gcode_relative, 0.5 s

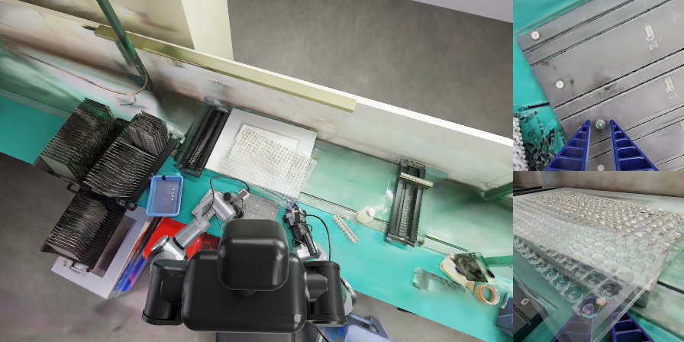R 395 -190 8, 94 26 -22, 27 -96 0, 16. L 335 72 27, 20 -21 -96, -70 -71 1, 22. Camera 20 -39 1330, 38 1 -93, 1 -100 -1

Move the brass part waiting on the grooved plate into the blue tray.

T1 G91 G1 X-0.1 Y0.6 Z-0.3 A0.0 B0.0 C0.0 S0.0
T2 G91 G1 X0.0 Y0.0 Z0.0 A0.0 B0.0 C0.0 S0.0
